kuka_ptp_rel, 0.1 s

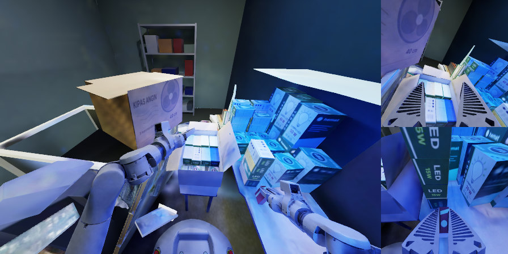R joints -110 -19 26 -146 41 -43 -13, 337 -375 98, 71 -9 -70, -13 -99 0, 20. L joints 65 13 3 -150 -62 54 33, 535 53 335, 87 -38 -32, -23 -88 42, 95. Base. Camera 51 25 716, 81 0 -58, 0 -100 0

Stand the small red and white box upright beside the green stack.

R: PTP_REL {A1 0.11, A2 -0.06, A3 -0.39, A4 0.41, A5 -0.28, A6 0.30, A7 0.03}
R: GRIP(15.8)
L: GRIP(95.5)
